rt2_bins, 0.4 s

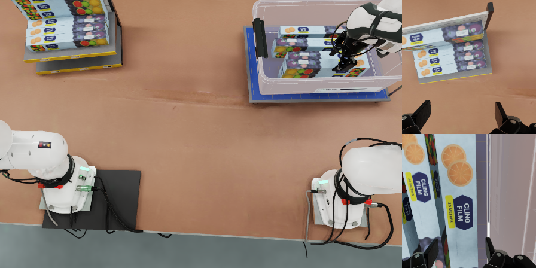R 460 -488 190, -1 20 -98, -100 -6 0, 69. L 532 495 518, 5 3 -100, 0 -100 -3, 89. Camera -196 -1 1142, 33 1 -94, 5 -100 0

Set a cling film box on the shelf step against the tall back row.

0 128 128 118 128 128 128 60 128 128 128 128 128 128 0
